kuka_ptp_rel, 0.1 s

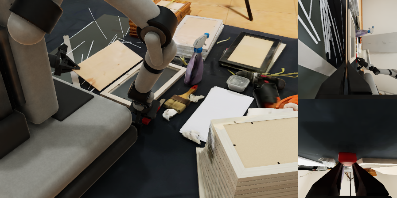R joints -43 41 -106 -80 -93 19 -28, 349 -197 19, 58 5 -82, -10 99 -1, 24. L joints -9 46 -30 -61 80 33 -54, 412 220 57, 47 -83 -31, -2 -36 93, 3. Camera -512 -727 830, 68 43 -59, 53 -85 0

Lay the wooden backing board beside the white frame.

R: PTP_REL {A1 0.00, A2 -0.06, A3 0.07, A4 0.14, A5 0.04, A6 -0.05, A7 0.07}
R: GRIP(0.0)
L: GRIP(0.0)
